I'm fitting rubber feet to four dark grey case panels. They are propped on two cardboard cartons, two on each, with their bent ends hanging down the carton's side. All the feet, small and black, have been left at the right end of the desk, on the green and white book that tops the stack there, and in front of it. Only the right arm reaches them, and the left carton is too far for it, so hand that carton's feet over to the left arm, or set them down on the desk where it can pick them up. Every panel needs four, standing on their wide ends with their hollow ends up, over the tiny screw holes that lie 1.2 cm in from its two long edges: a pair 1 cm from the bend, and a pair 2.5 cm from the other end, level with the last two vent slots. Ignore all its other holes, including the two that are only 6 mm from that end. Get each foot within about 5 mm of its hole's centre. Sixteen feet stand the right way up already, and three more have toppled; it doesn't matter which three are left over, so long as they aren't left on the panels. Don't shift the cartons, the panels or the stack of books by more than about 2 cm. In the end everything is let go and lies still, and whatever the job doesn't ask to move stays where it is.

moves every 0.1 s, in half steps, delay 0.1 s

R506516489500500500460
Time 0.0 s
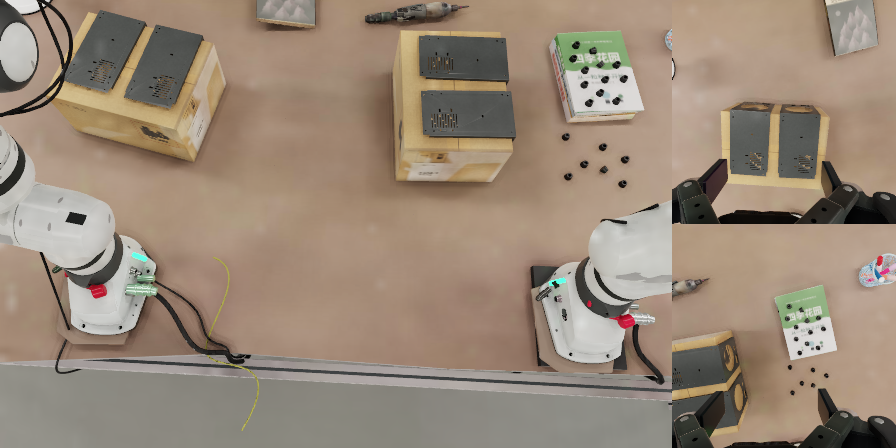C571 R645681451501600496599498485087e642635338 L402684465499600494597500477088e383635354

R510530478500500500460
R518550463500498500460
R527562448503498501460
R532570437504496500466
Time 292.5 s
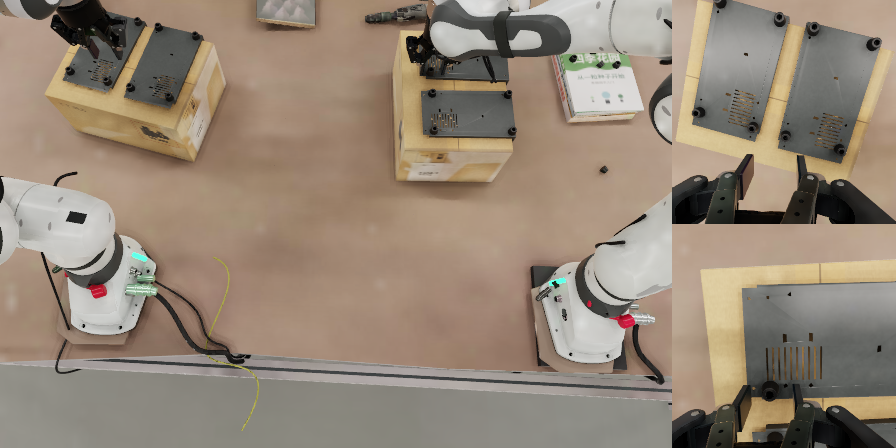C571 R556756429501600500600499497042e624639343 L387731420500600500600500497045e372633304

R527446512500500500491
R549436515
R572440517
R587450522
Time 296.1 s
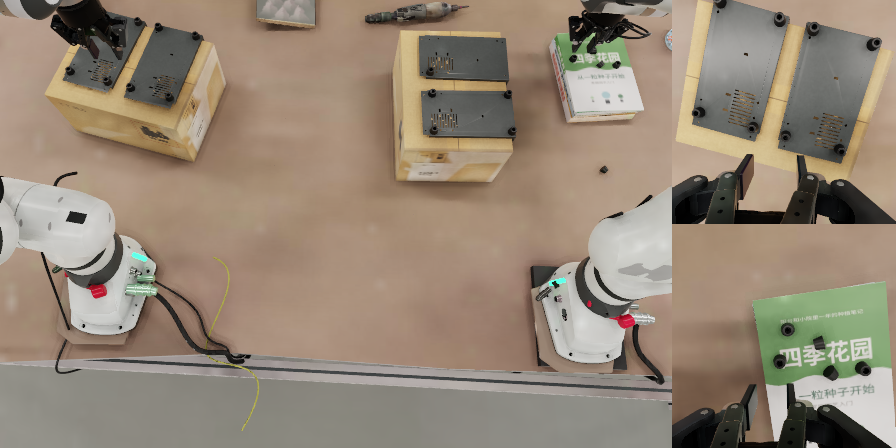C571 R653773458500600499600500495032e644645357 L387731420500600500600500497045e372633304

R508532527
R505532526
R505532526
R505530524
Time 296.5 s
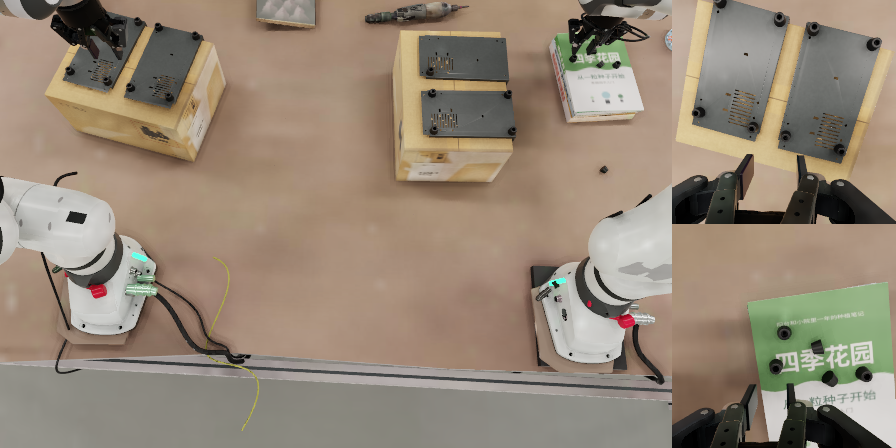C571 R654776459500600499600500495032e645646359 L387731420500600500600500497045e372633304

R505530524
R505524524
R502520523
R502516523
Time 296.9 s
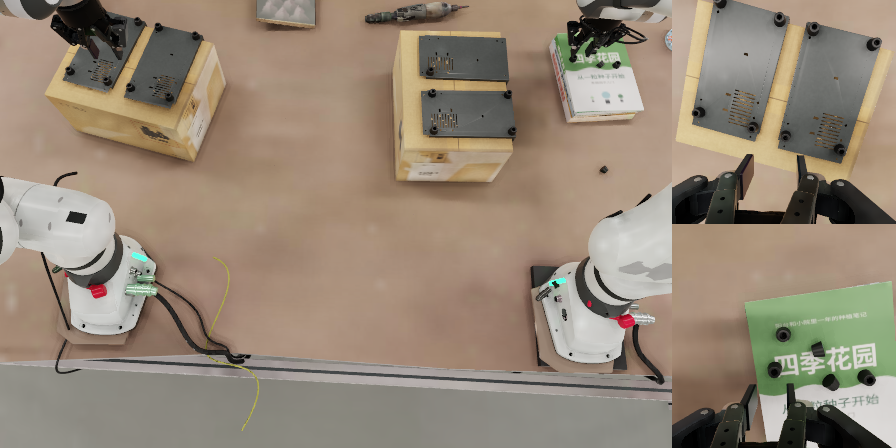C571 R654778459500600499600500495032e645647360 L387731420500600500600500497045e372633304

R502516523
R502516523
R502516523
R502514519
R502512514
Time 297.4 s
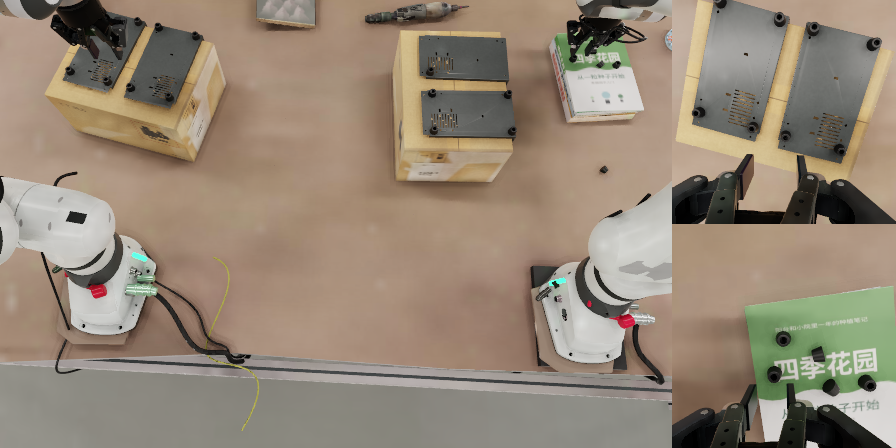C571 R654779460500600500600500496032e645648361 L387731420500600500600500497045e372633304

R500506509
R497502503
R496496500
R497496497
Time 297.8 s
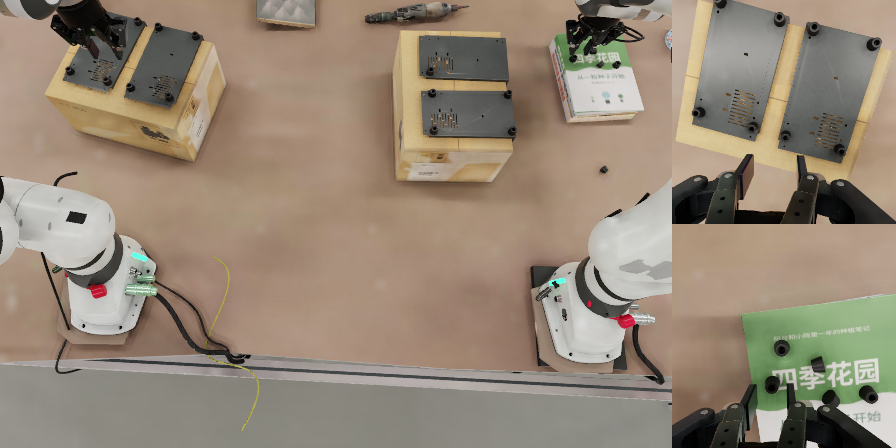C571 R655781462500600499600500497032e645650364 L387731420500600500600500497045e372633304

R497496495
R499496494
R499496494
R499496494
R499496494
R499496494
R499496494
R499496494
R499496494
R499498494
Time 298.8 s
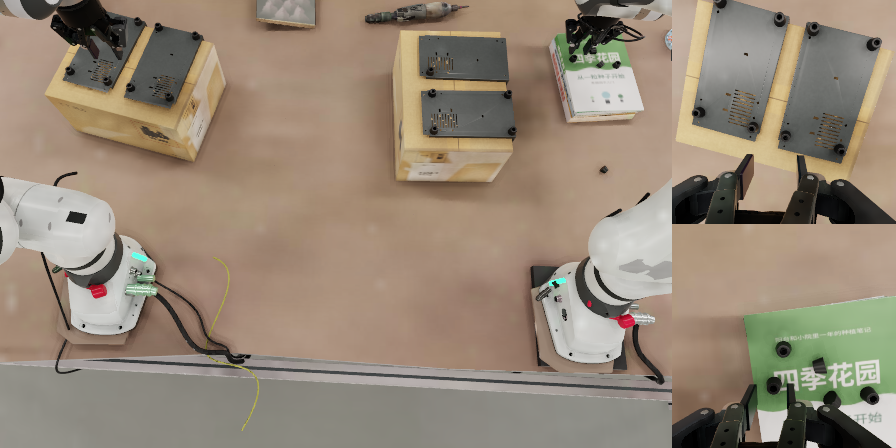C571 R654780462500600500600500497032e645650363 L387731420500600500600500497045e372633304

R499498494
R500500496
hold
hold
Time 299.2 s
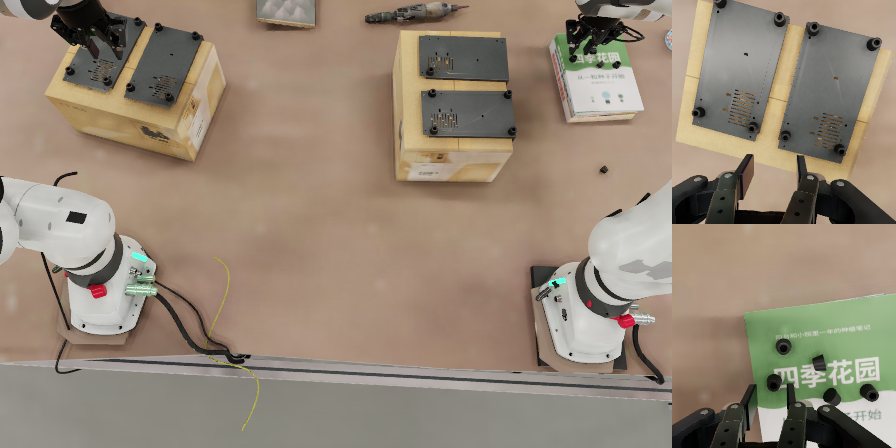C571 R654780462500600500600500497032e645649363 L387731420500600500600500497045e372633304

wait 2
R500510500
R500518500
R501522502
R500526504
R500530509
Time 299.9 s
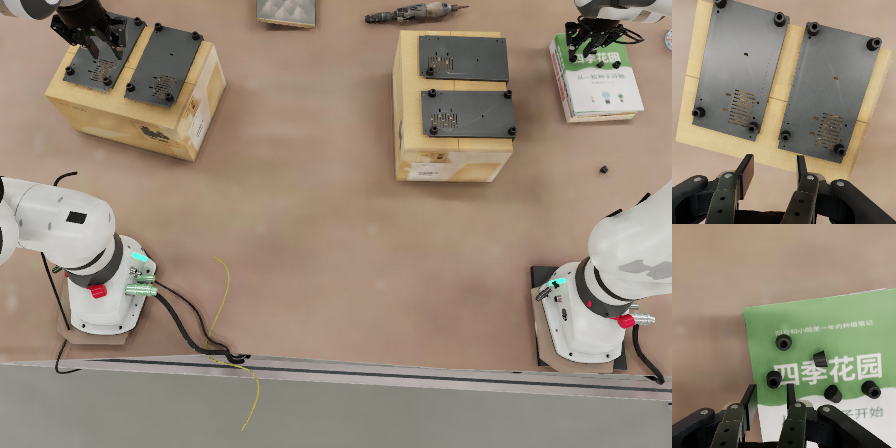C571 R654781460500600499600500497032e645649363 L387731420500600500600500497045e372633304

R501532513
R501532513
R502532514
R502528514
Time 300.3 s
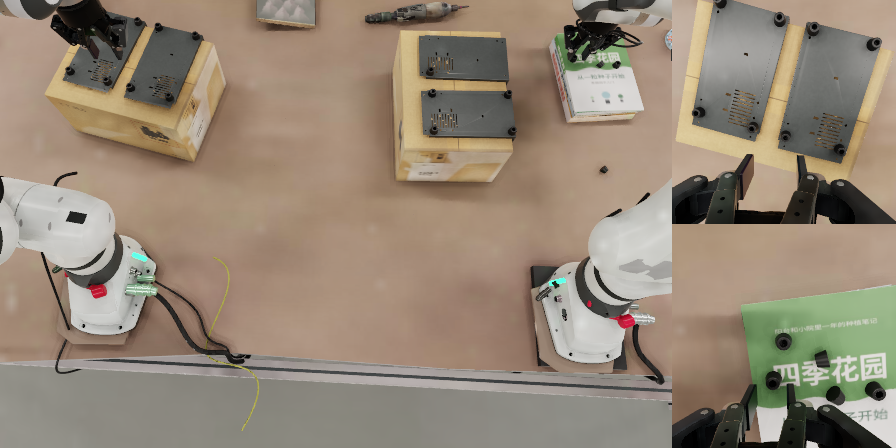C571 R654783460500600499600500497032e645650364 L387731420500600500600500497045e372633304

R500524515
R500520515
R500516515
R500516515
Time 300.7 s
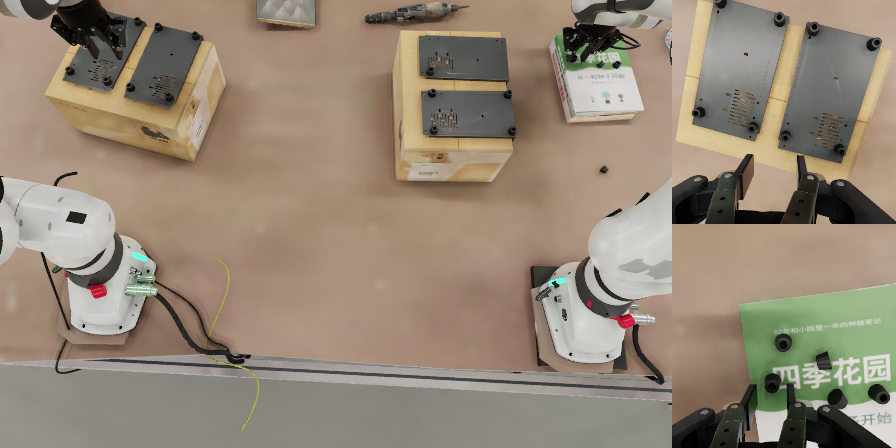C571 R654785460500600499600500497032e645651365 L387731420500600500600500497045e372633304

R500514515
R501514513
R501510511
R501504511
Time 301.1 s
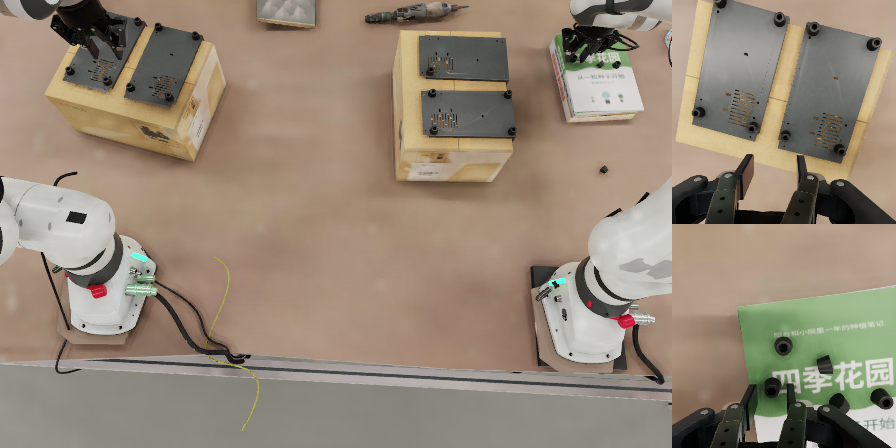C571 R654786460500600499600500497032e645651365 L387731420500600500600500497045e372633304

R500500509
R501498506
hold
hold
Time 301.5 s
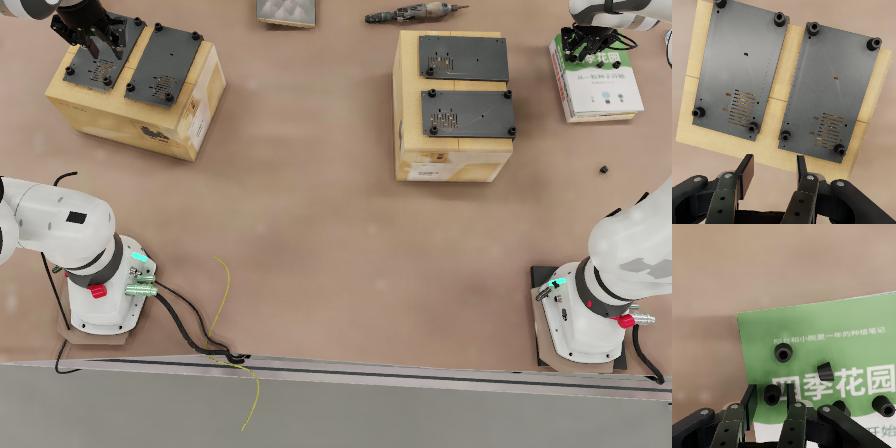C571 R654787462500600500600500497032e646652366 L387731420500600500600500497045e372633304

hold
R500500496
R500500496
R500500496
R500500496
R500500496
R500500496
R498498496
R498498496
R498498496
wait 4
R500498500500500500468
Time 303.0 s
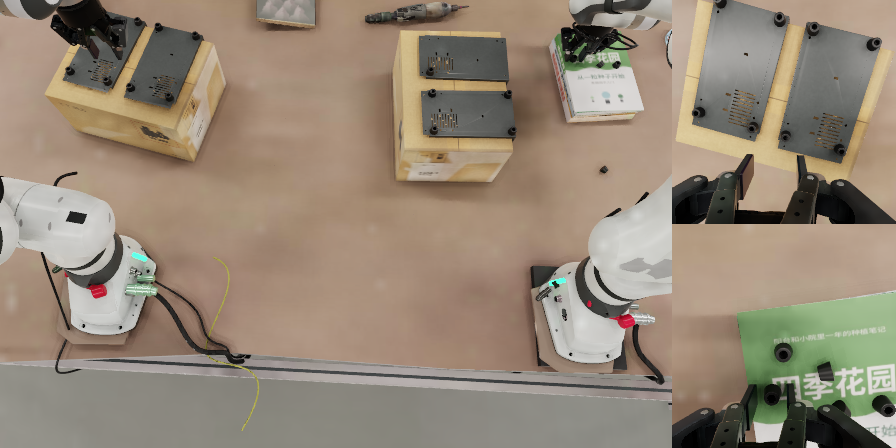C571 R654787462500600499600500497032e646652366 L387731420500600500600500497045e372633304

R500498500500500500468
R500498500500500500470
R500498500500500500480
R500498500500500500483
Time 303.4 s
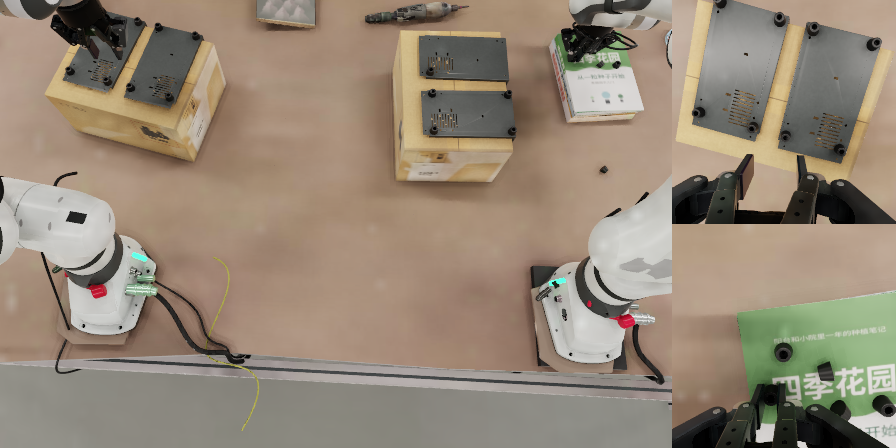C571 R654787462500600499600500497016e646652366 L387731420500600500600500497045e372633304

R500498500502500499484
R500498500502500499484
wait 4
R497480499
R495460498
R481436493
R470420487
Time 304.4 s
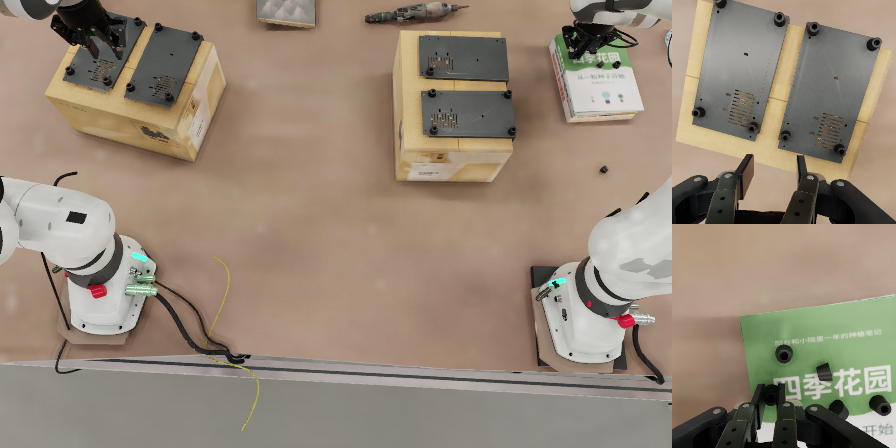C571 R654784463500600501600500497016e645651365 L387731420500600500600500497045e372633304

R444404479
R425394475
R407394470
R400398469
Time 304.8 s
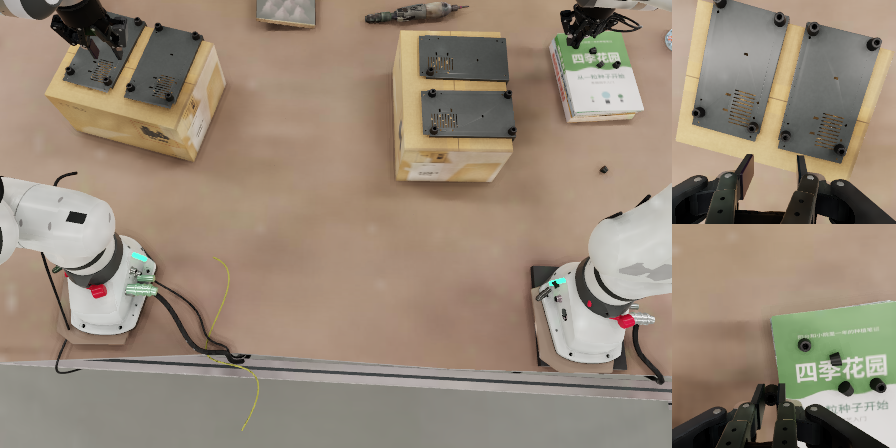C571 R646770463499600501600501498016e643646358 L387731420500600500600500497045e372633304

R395408467
R395416469
R405432471496502495490
R417444477496502495490
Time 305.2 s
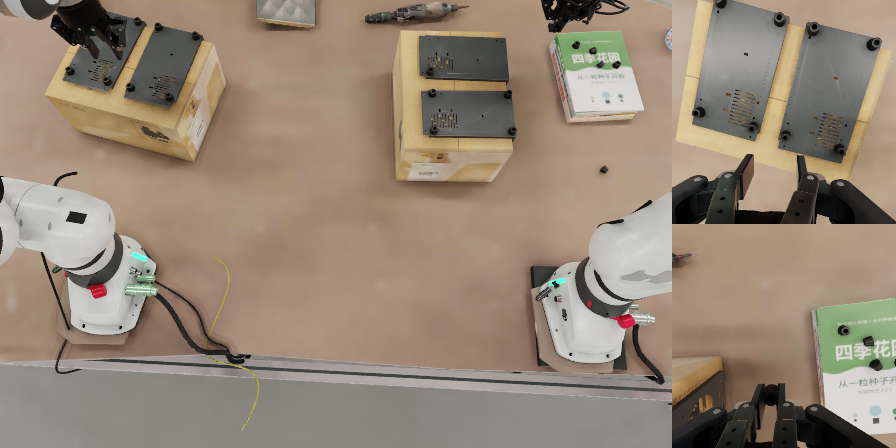C571 R628755460498600501600502498016e639641350 L387731420500600500600500497045e372633304

R426454483497502495490
R429460489497502495490
R426464492497502495490
R423466496497502495490
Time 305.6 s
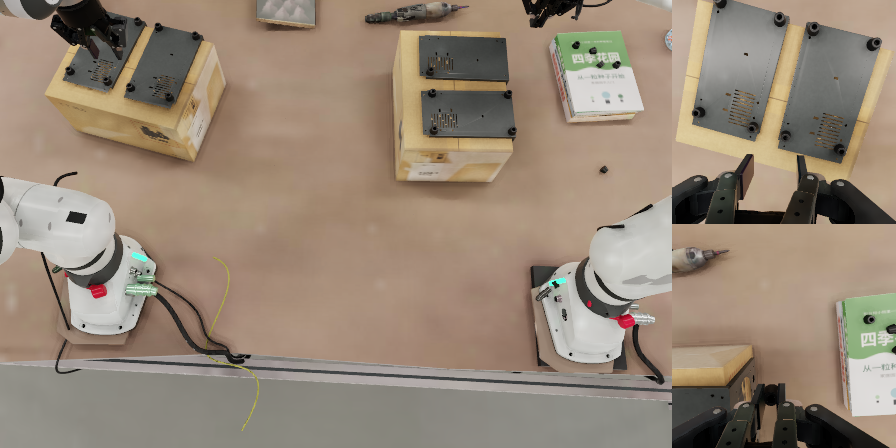C571 R614748456498600501600502498016e636639346 L387731420500600500600500497045e372633304

R420470497
R418474498
R419478500
R417486501
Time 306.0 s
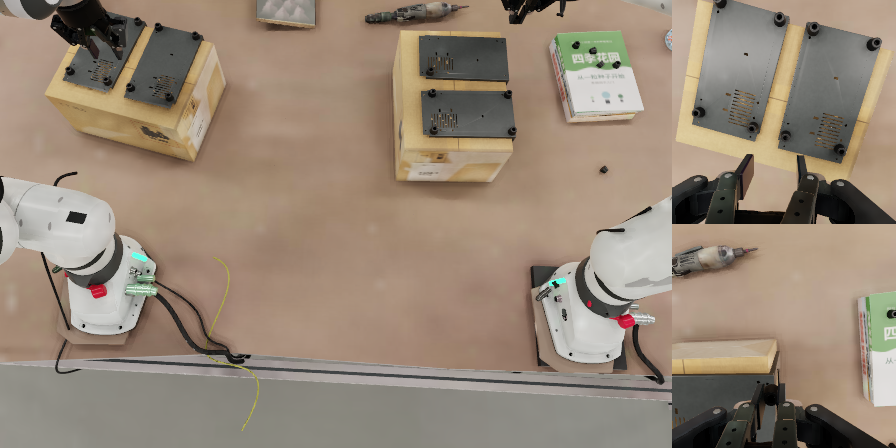C571 R601743455498600500600502498016e634638345 L387731420500600500600500497045e372633304

R414494504
R413500507
R412510510
R410518511
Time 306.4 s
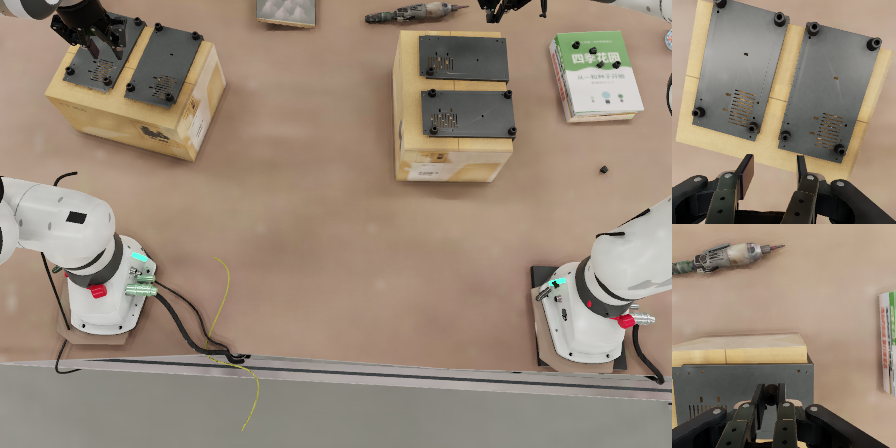C571 R587740452498600501600502498016e631639345 L387731420500600500600500497045e372633304

R411522512
R410528515
R410532515
R416540514
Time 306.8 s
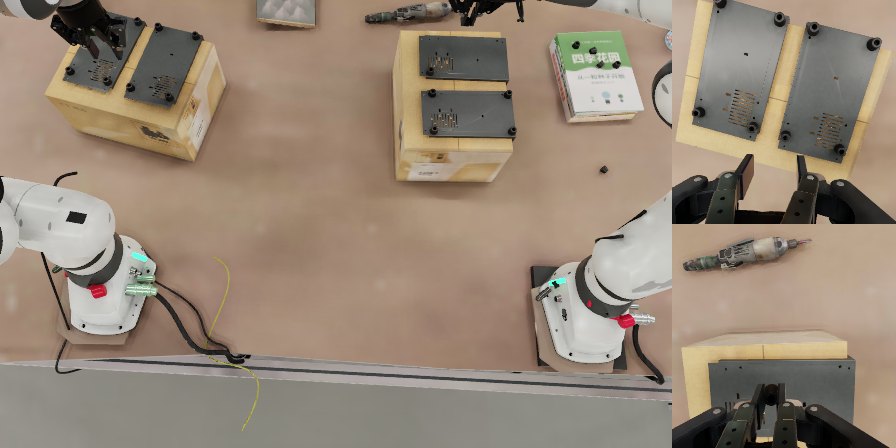C571 R573742451498600501600502498016e627641348 L387731420500600500600500497045e372633304

R426544516
R442544518
R456544520
R468542521
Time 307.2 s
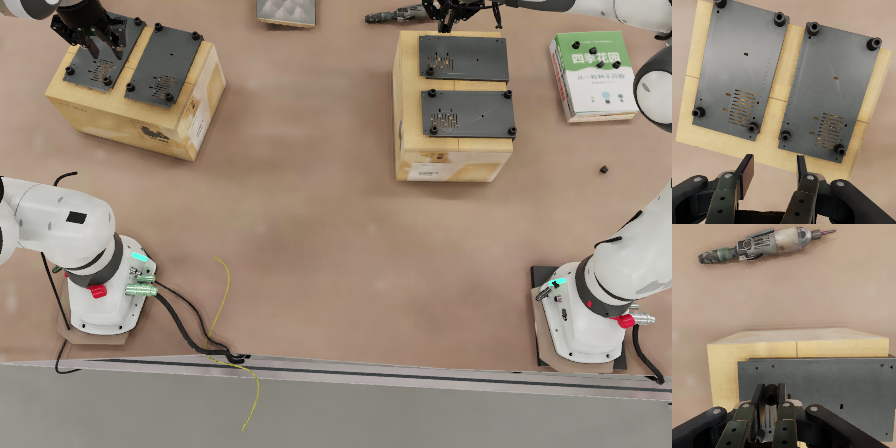C571 R562746450499600499600501498016e623644352 L387731420500600500600500497045e372633304

R472540522
R477536522
R480532523
R484532523
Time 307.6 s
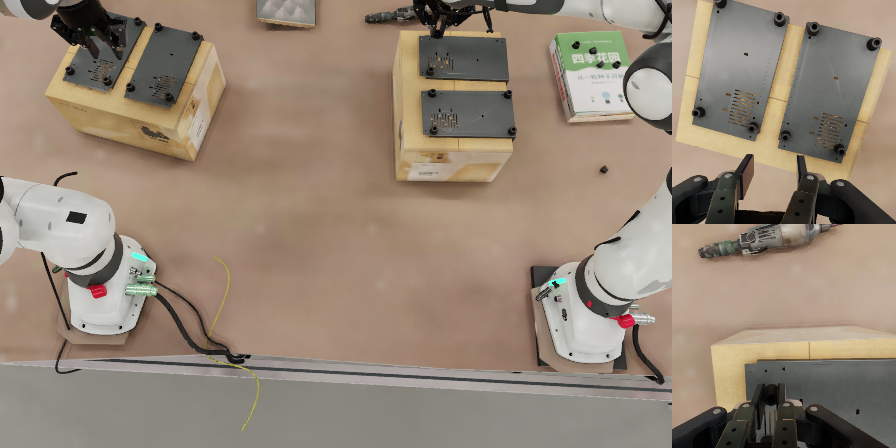C571 R559750450499600498600501498016e621646355 L387731420500600500600500497045e372633304

R487532524
R489530523
R489530523
R490528522
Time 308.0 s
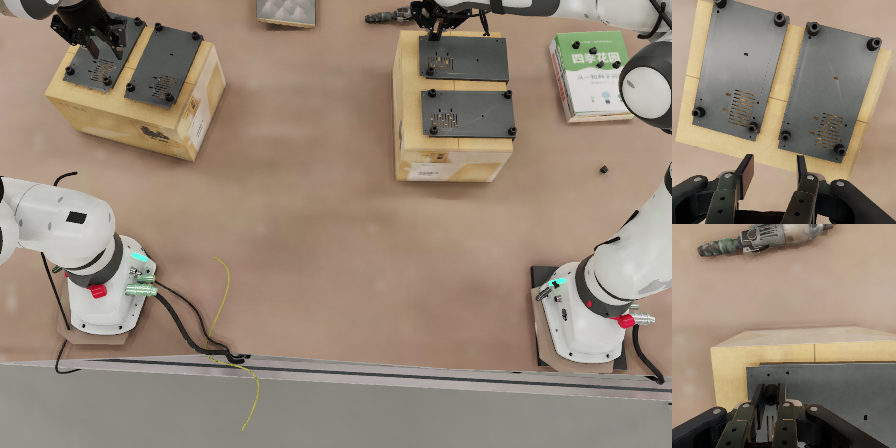C571 R558753450499600498600501498016e621647356 L387731420500600500600500497045e372633304

R490524520
R492520521
R491516519
R492514521
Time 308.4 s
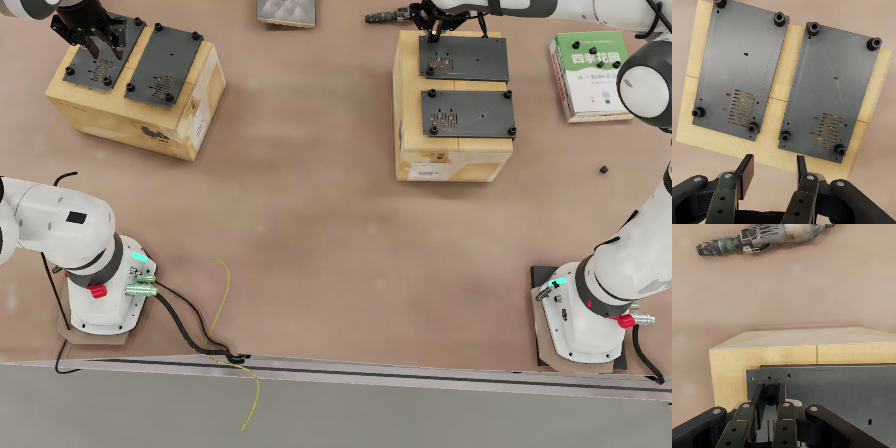C571 R558754450499600498600501498016e620648357 L387731420500600500600500497045e372633304

R492514521
R494514520
R492514517
R494512511
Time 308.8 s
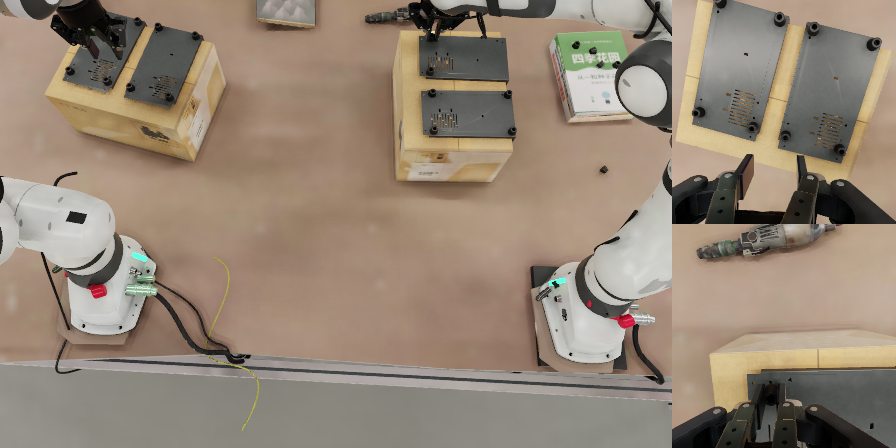C571 R557755451500600499600500497016e620648357 L387731420500600500600500497045e372633304

R497506508
R500500504
R503496501
R504496498
